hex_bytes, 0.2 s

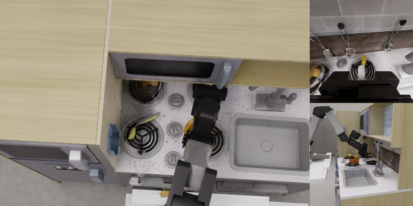R 158 1417 388, 18 52 84, 98 0 -20, 18. Camera 1475, 0 97 26, 100 0 0

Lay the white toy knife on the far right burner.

80280480C7FB7FD80779F
